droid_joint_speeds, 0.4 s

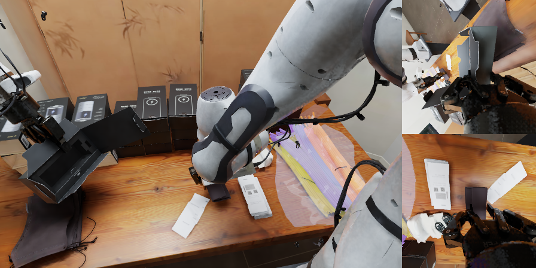R joints 41 1 -11 -159 -2 160 22, 330 -109 48, 0 0 -100, -14 99 0, 47. L joints -26 -5 37 -134 -21 108 50, 406 296 199, -26 -42 -87, 46 74 -50, 54. Camera -117 6 720, 70 -12 -70, -17 -99 0

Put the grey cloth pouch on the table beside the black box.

[-0.07, 0.27, 0.01, -0.02, 0.18, 0.30, -0.49, 0.92, 0.00, 0.00, 0.00, 0.00, 0.00, 0.00, 0.00, 0.84]
